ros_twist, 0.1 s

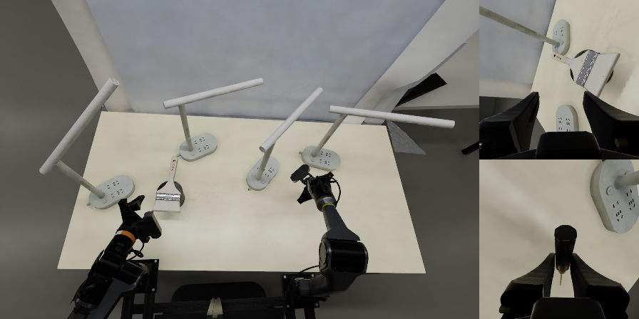R 366 -334 103, 31 -24 -92, 62 -69 39, 20. L 200 265 220, 83 -9 -55, -54 -36 -76, 60. Camera 0 9 1066, 43 -4 -90, 8 -99 8

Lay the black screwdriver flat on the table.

right_twist: {linear: {x: -0.073, y: 0.013, z: -0.047}, angular: {x: -0.22, y: 0.59, z: 0.27}}
right_gripper: {position: 0.000}
left_twist: {linear: {x: 0.000, y: 0.000, z: 0.000}, angular: {x: 0.00, y: 0.00, z: 0.00}}
left_gripper: {position: 0.060}
